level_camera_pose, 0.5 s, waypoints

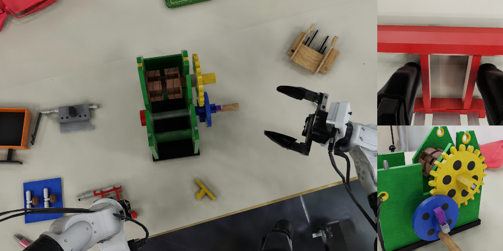R 156 673 198, -95 -11 31, 31 1 95, 81. L -152 817 35, -6 98 17, -96 -1 -27, 34. Camera 835, 0 97 25, 100 0 0
R539668300405489531531501595081 L462704259494598517404499473034

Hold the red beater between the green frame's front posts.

R539668300405489531531501595082 L463704258496598517404500473000
